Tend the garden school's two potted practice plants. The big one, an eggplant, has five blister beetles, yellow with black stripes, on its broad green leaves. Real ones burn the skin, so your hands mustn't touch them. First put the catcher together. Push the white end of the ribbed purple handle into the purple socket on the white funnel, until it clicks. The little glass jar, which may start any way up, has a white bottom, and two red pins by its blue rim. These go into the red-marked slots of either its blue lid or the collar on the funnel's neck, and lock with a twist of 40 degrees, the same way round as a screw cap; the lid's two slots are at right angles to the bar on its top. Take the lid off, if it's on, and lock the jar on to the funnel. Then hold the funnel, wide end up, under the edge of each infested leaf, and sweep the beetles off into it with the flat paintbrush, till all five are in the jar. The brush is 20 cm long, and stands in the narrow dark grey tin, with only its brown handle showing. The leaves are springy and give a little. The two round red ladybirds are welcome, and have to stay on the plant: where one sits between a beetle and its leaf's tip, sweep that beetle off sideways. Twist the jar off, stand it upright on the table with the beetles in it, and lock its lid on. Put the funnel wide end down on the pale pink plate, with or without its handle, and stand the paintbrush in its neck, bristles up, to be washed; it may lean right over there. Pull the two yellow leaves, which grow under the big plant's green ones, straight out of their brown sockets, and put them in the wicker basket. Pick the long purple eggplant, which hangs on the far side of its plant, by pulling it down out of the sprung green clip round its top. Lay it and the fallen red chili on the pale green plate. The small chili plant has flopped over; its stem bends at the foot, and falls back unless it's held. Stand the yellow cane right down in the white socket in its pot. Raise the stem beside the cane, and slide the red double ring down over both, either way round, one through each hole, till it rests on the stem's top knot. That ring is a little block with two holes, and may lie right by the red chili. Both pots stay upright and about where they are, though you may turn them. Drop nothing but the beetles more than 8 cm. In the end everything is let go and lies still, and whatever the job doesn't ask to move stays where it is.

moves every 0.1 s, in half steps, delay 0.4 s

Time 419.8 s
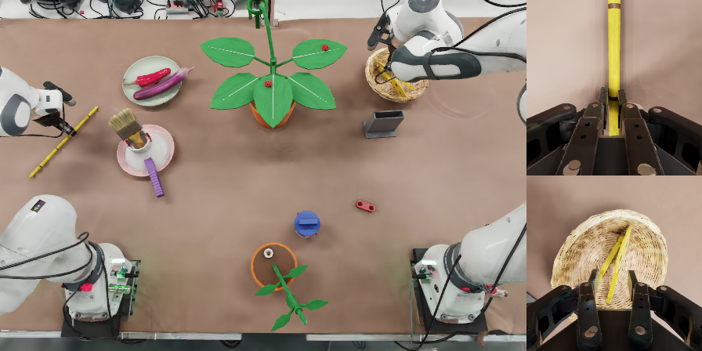C570 R606732437519595527546467583038e627611322 L320762389506600508584500445009e325613305

R505470396492504492507 L514412474492500506491
R503476426494504494500 L510428472492502508491
R501476426494504494500 L522430464488500508491
R501476424494504494500 L534430458484498506491
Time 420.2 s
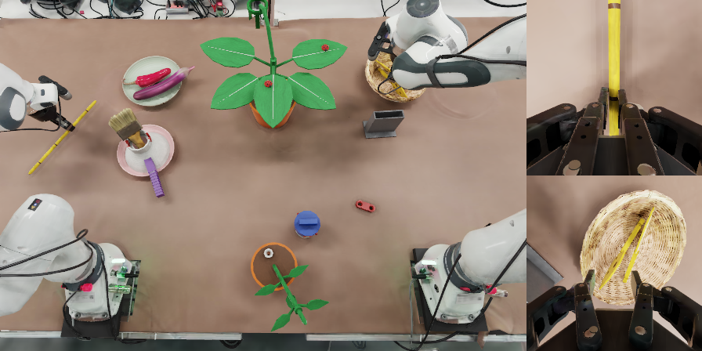C570 R606728423523595522543470585049e627605313 L321756391508599509584497446009e325611302

R499476414492504492500 L546424456482494504491
R497478408492504492500 L556418454480494506491
R495482406492502492500 L560414454478492508491
R491484408494502492500 L562414452476490508491
